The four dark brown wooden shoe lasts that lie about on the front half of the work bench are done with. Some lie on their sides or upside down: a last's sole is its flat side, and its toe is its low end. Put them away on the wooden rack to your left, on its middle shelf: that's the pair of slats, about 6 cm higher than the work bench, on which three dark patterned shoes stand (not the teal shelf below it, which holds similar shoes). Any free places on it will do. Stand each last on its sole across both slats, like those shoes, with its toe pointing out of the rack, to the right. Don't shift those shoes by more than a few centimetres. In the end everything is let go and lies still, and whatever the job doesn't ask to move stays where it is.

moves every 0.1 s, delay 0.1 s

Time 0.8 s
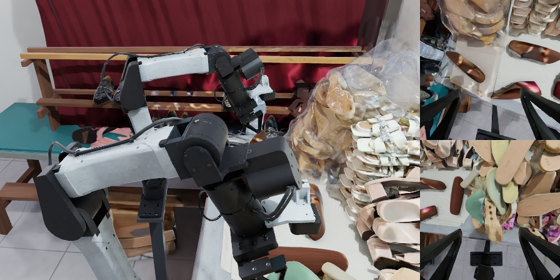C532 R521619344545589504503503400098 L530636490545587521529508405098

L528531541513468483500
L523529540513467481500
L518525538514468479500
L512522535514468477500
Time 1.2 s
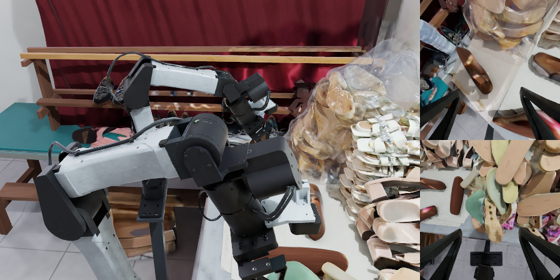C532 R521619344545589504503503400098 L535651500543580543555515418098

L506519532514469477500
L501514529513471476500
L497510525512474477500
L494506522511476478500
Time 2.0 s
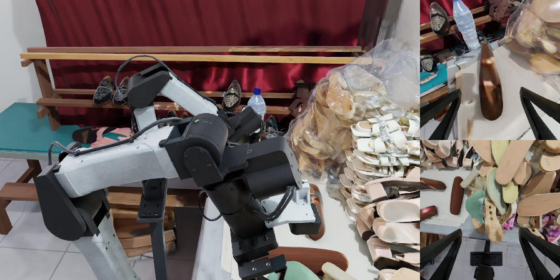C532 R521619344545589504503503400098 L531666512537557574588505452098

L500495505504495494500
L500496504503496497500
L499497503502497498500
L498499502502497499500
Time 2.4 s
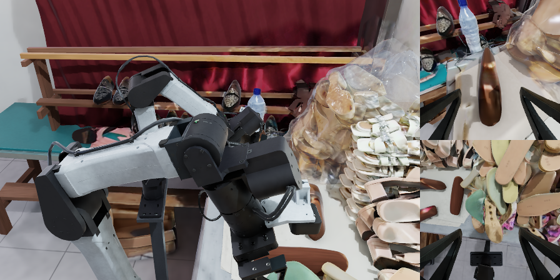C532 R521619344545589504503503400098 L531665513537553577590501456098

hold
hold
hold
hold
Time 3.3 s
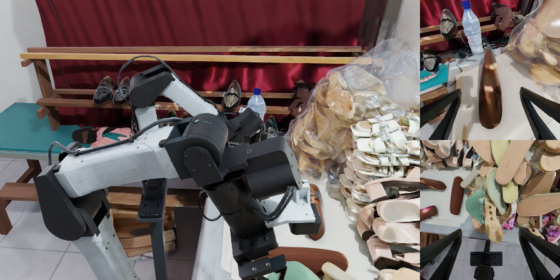C532 R521619344545589504503503400098 L531666514535551578591501458098

L513532528
L514521521
L516516518500503497500
L517515517500504496500
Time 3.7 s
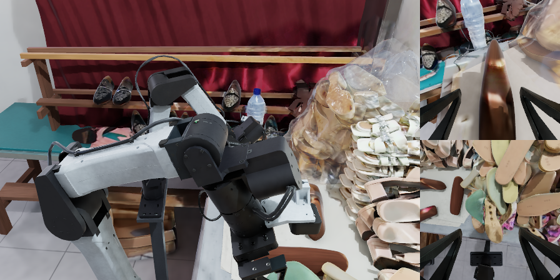C532 R521619344545589504503503400098 L532678522530552580592505462098

L516517516500503497500
L514516514500503498500
L513506509500504497500
L513498506500504496500
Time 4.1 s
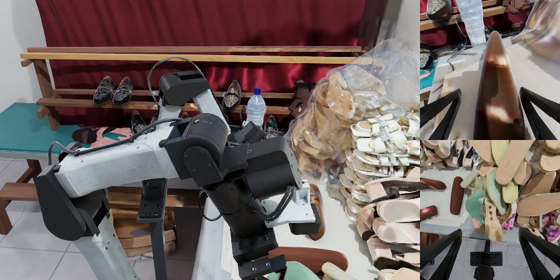C532 R521619344545589504503503400098 L533685526530552580592506462098

L511494504500503496482
L509495502499503497482
L508496502499503498490
L506497502
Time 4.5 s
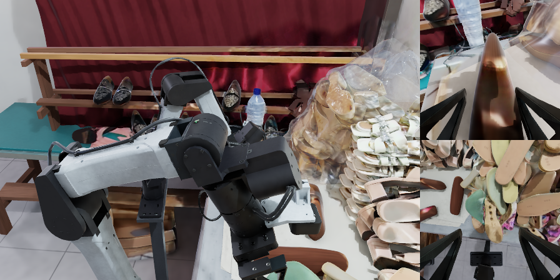C532 R521619344545589504503503400098 L535685526532551580592504461081

L506497502
L506496502
L505497501500501499460
L503498500500500499460
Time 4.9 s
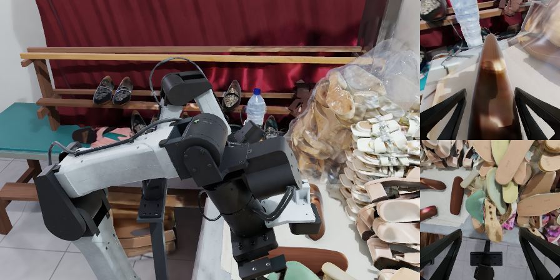C532 R521619344545589504503503400098 L536684527534552578591502459064

L499500500500499500460
L499500500500499500460
L499499500500499500460
L496484498500501500490
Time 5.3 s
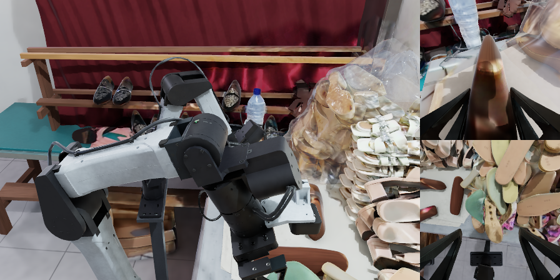C532 R521619344545589504503503400098 L536684527534552578591502459065

L493468495500503500490
L489449492500510500490
L489432492501516498490
L490423493502519496490
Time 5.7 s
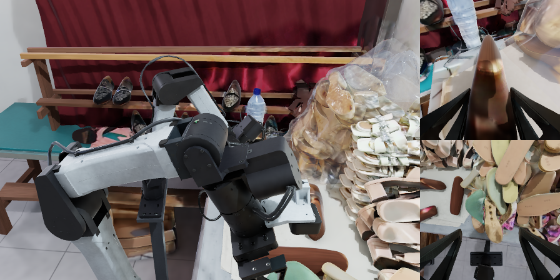C532 R521619344545589504503503400098 L534675525539555574587503452065

L491424492503520497490
L493434489502517499490
L497438489502513499490
L502451493502508497490
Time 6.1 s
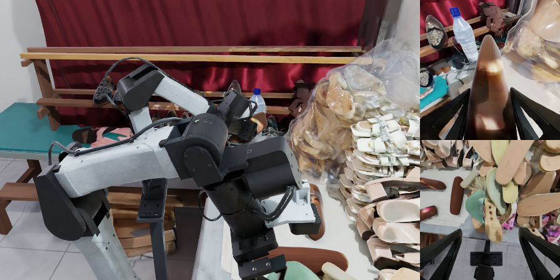C532 R521619344545589504503503400098 L529657522549556567579503439065

L503463497503505496490
L503475500503502495490
L504478501503501494490
L506474503504500492490
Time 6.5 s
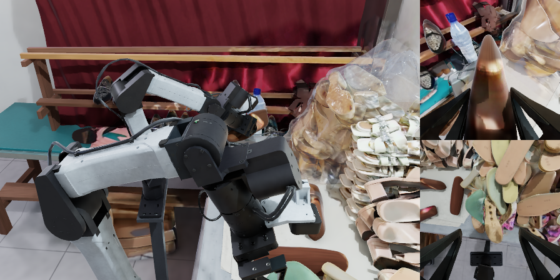C532 R521619344545589504503503400098 L528655521549560564576506436065

L507471504505500490490
L508471504505500490490
L507473504504500491490
L507479504503500492490
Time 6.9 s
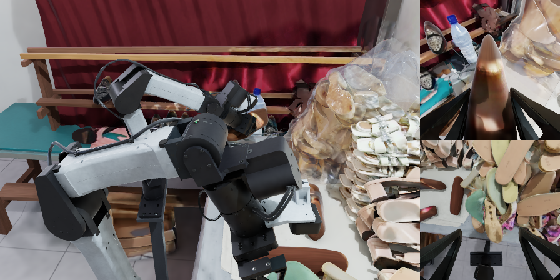C532 R521619344545589504503503400098 L529652521551557564576504436065

L505489503502500495490
L502498501
L500503500
L500504499
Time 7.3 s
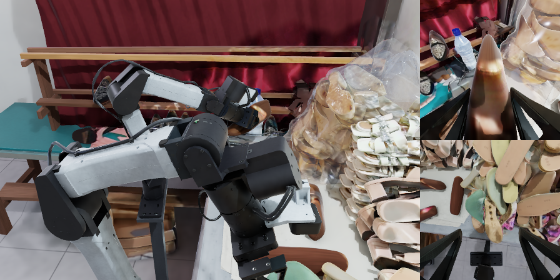C532 R521619344545589504503503400098 L531647522554552566577501436065

L499504499
L499505499
L499504499
L499504499
L499504499
L499504499
L499504500
L499504500
L499504499
L499504500
L499504500
L499503500
L500503500
L500502500
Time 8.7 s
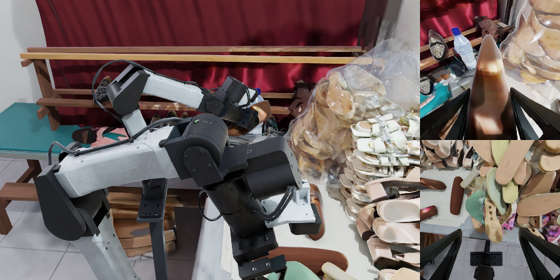C532 R521619344545589504503503400098 L531648522554552566577501436065

hold
L499502503
L497502510500498501490
L493504522500497501490
L489505535499495500490
L484504546499494499490
L479502555500493498490
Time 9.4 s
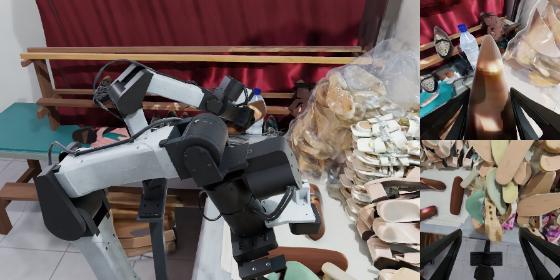C532 R521619344545589504503503400098 L526650530550554568580502440065

L474499562501493497490
L467496568502493496490
L459492572504493495490
L451487574506493495490
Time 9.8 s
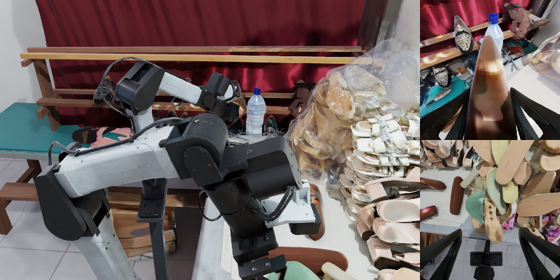C532 R521619344545589504503503400098 L512657550538558572588501452065

L442484574508494494490
L434484571509494494490
L426485565510495495490
L420485556511496496490
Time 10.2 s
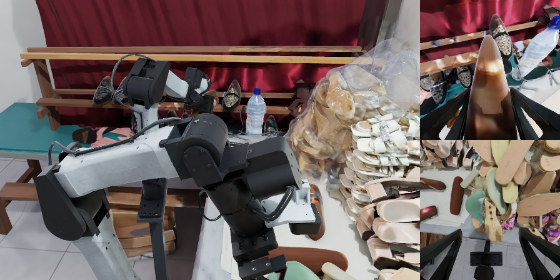C532 R521619344545589504503503400098 L481660575525556579596499470065

L419485547512497497490
L419484538513498498490
L423482530513499499490
L429481523513500500490
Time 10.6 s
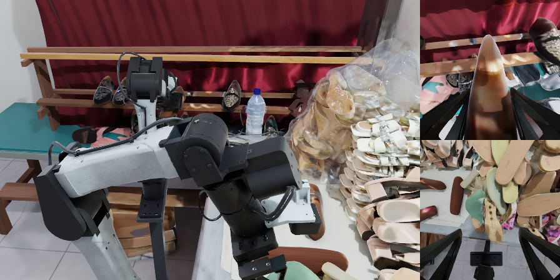C532 R521619344545589504503503400098 L448663586514552584599499484065

L439480517513501501490
L451481513512503501490
L466481510511504501490
L483481510509506501490
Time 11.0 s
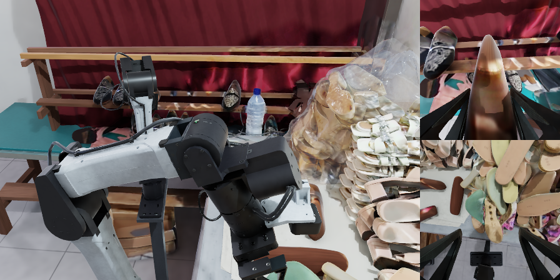C532 R521619344545589504503503400098 L425663587507548587600500492065

L498481510508507501490
L506480511508507500490
L508481511507507500490
L508483510506506500490
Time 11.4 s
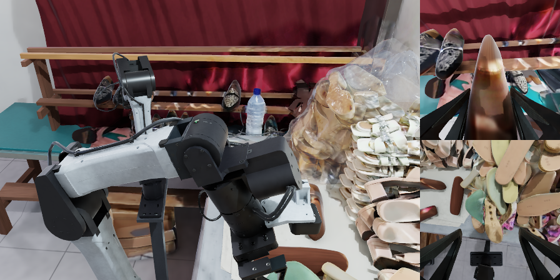C532 R521619344545589504503503400098 L423662587507546589600501491065

L508484510505506500490
L507485510505505500490
L506486508505504500490
L504491505503503500490
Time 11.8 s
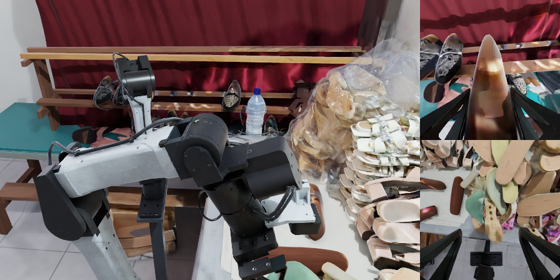C532 R521619344545589504503503400098 L423659589510543590599502488065

L503497502
L502500500
hold
hold
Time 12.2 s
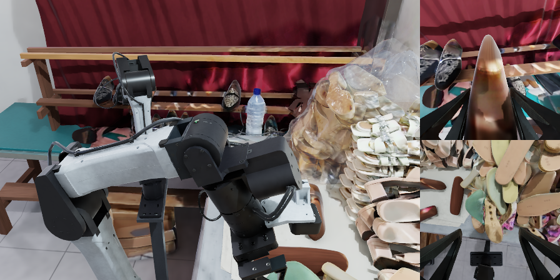C532 R521619344545589504503503400098 L424658590512541590599502486065

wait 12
L495505513500498500490
L490509527500497500490
L489509531501497501490
L486506535503495501490
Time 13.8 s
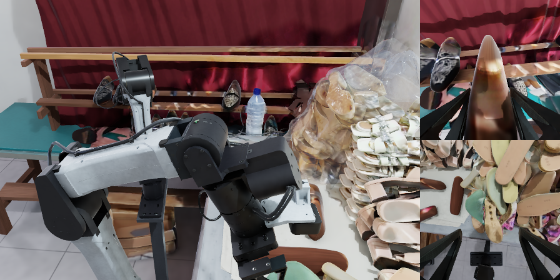C532 R521619344545589504503503400098 L423663595512544589599501486065

L484501537504495502490
L482498544506494502490
L485493533506495502490
L489494533505495501490
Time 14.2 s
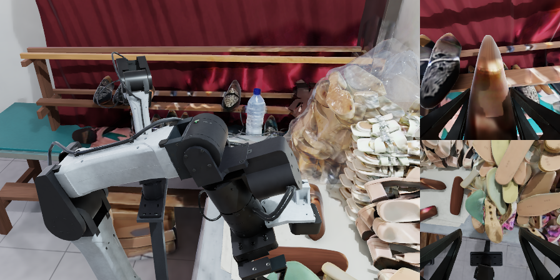C532 R521619344545589504503503400098 L419667606508543590599503489065

L491495536503496501490
L492495535503496501490
L496499535501496500490
L498503534498497499490
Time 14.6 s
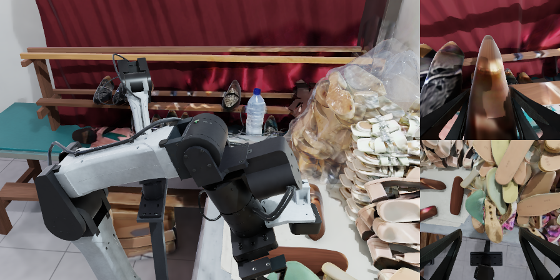C532 R521619344545589504503503400098 L418666617506540591599505491065

L498505535496497499490
L499506532495497499490
L499508521494497499490
L498510515493496499490
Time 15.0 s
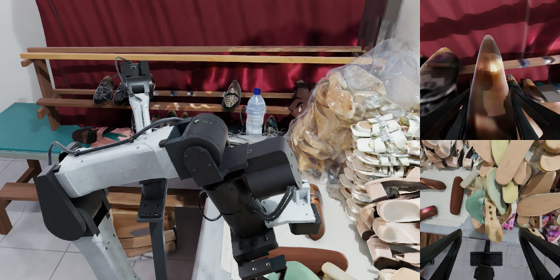C532 R521619344545589504503503400098 L419667627506542591599506490065

L496510508493497499490
L495508504494497499490
L495504501496497499490
L495501500498497500490
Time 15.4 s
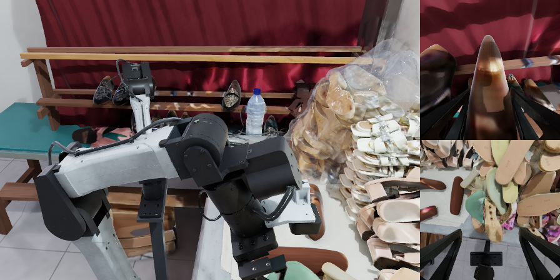C532 R521619344545589504503503400098 L419670630506547588599505491065

L496500501499497500518
L496500501499497500518
L496500501499497500516
L497509497496498499500
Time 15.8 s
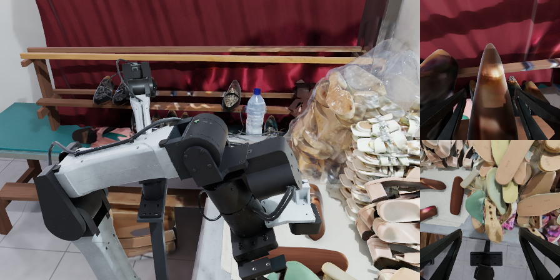C532 R521619344545589504503503400098 L418667632505544590599506491081

L499519493494498498500
L500519492493499498500
L499515482495499498500
L499510472496500498500
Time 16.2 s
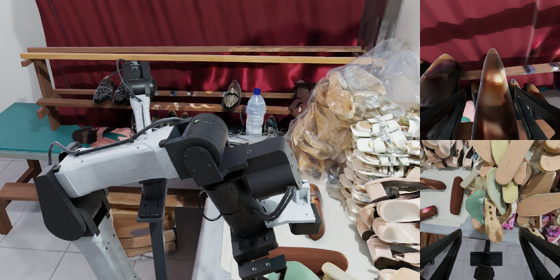C532 R521619344545589504503503400098 L418666632504544590600506493081

L498500461
L496478460504500500500
L493472466507501500500
L493471466508501501500
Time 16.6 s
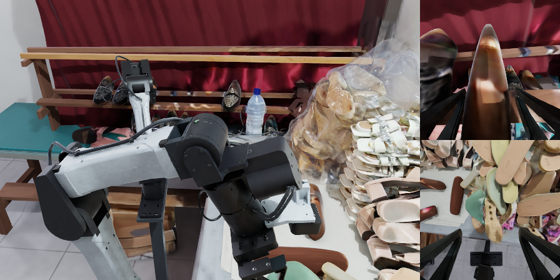C532 R521619344545589504503503400098 L419672620504550586600503494081

L494471466508502501500
L497474463507503501500
L497469463508503501506
L497468462508503502506
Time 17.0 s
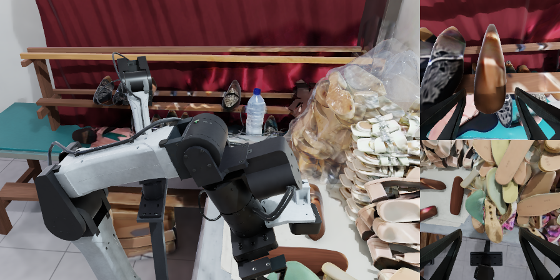C532 R521619344545589504503503400098 L417668607503549587600502496082

L498469465507504502500
L498462464507504502506
L499455462506504502506
L500453462504504502509
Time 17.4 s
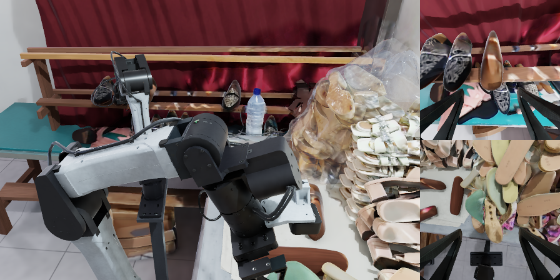C532 R521619344545589504503503400098 L415660595502545589600503496090

L502455465502504501506
L504475476500504500500
L505496484498504499500
L505510491496504499500
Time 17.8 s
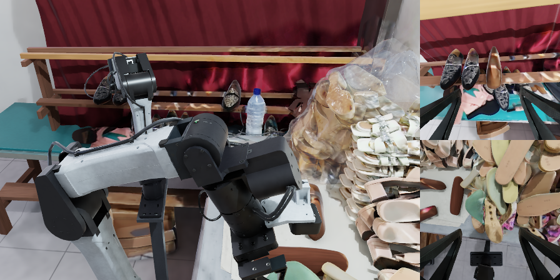C532 R521619344545589504503503400098 L414644587501539592600506496097

L505512493496504499500
L503508494498503499500
L503506495498503499500
L502505496
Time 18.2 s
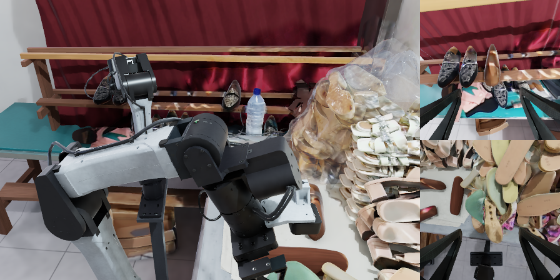C532 R521619344545589504503503400098 L414646586503542591600504495097

L502501498
hold
hold
hold
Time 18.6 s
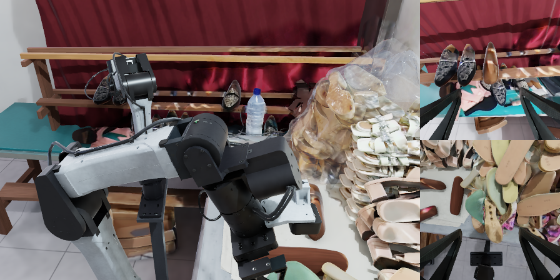C532 R521619344545589504503503400098 L415648585505543590600504493097

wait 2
L514495501499504502500
L528490503498508504500
L540485503498512506500
L548478504499514507500
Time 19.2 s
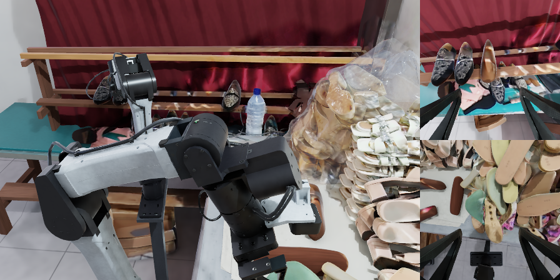C532 R521619344545589504503503400098 L419649585508546589599504489097

L544474504500514508500
L541474501500513508500
L541477499499513508500
L544479496498514508500
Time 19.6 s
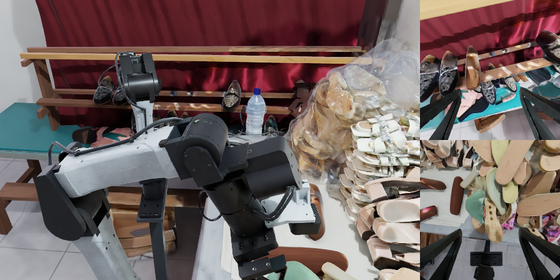C532 R521619344545589504503503400098 L433644586519548586596510473097

L532482497498510506500
L531482495499510506500
L533482492499511507500
L539480490499513508500
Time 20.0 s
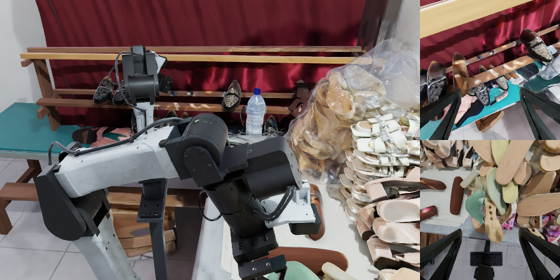C532 R521619344545589504503503400098 L445640584527552581591514460097

L532480492500511506500
L531479490501511507500
L532482487500511507500
L539481485499513507500
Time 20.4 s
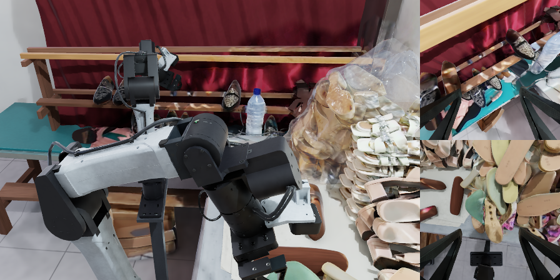C532 R521619344545589504503503400098 L456637581535555576584518449097

L531482489500511506500
L530483488501511507500
L531486486500512507500
L536487485500513508500
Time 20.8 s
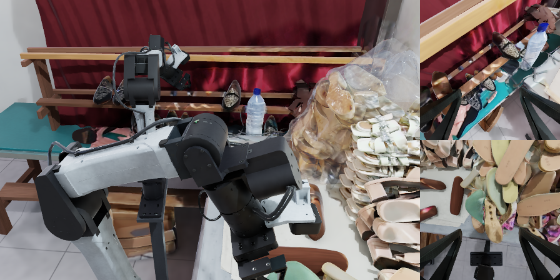C532 R521619344545589504503503400098 L467633577542558570575521437097

L542487485501515508500
L542489485501516509500
L537492487501514508500
L537495487501515509500
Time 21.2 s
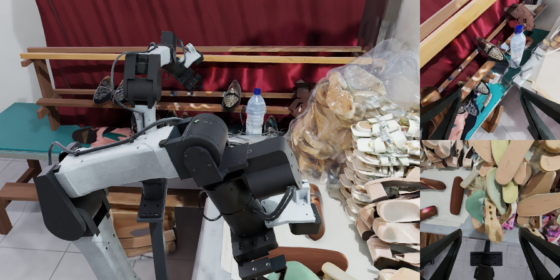C532 R521619344545589504503503400098 L481631572550561562561526425097

L538500488501515509500
L535504489500514509500
L536507489499515509500
L537508488499515509500
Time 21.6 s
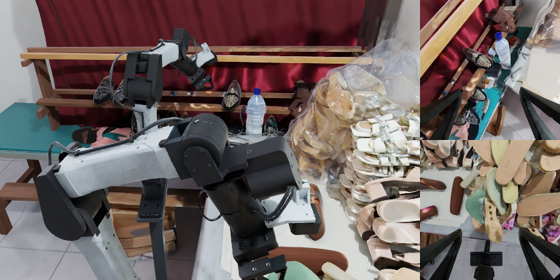C532 R521619344545589504503503400098 L493630567556563553545531416097

L535506488500514509500
L536506485501515509500
L535505483501515509500
L532505485501514508500
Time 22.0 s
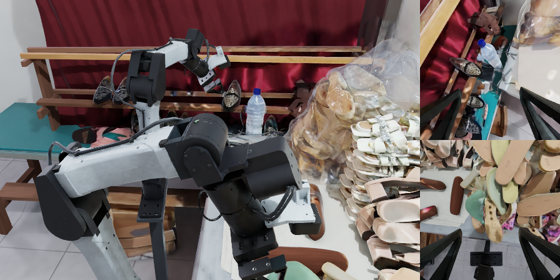C532 R521619344545589504503503400098 L505631561560567543528533410097

L533506482501515508500
L533507480501516509500
L531507481501515508500
L532507478501515508500
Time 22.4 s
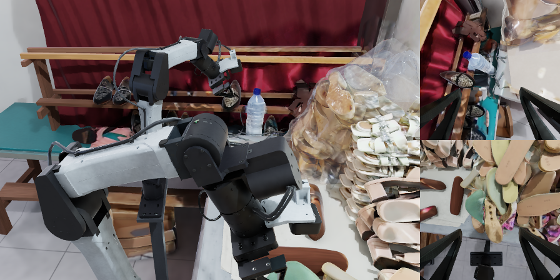C532 R521619344545589504503503400098 L518632553563571532506536407097

L531507476501516509500
L528507477501515508500
L528507475502516508500
L527508472502516508500
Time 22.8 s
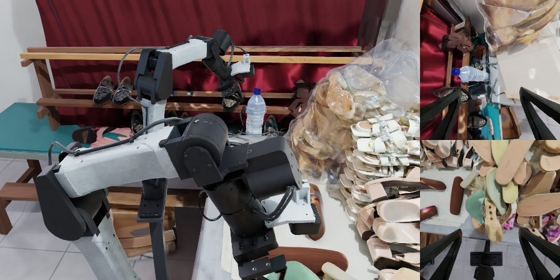C532 R521619344545589504503503400098 L527632545564574522488538408097

L525507474502515508500
L526507472502516508500
L525508471502516508500
L522508473502515508500
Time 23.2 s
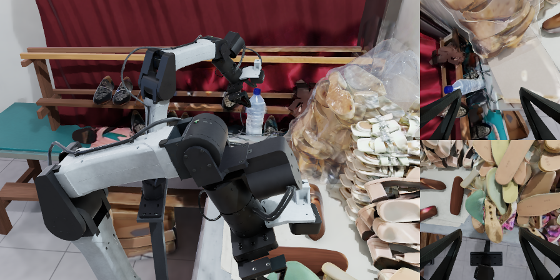C532 R521619344545589504503503400098 L535633536563576514472539412097

L522508469502516508500
L521508467503516508500
L519508470503515508500
L519509467503516508500
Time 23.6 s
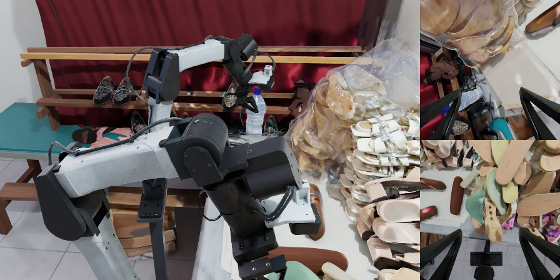C532 R521619344545589504503503400098 L544634524561579503452539421097

L519510467503516508500
L516510470502515508500
L517512467502516508500
L518513467503517507500
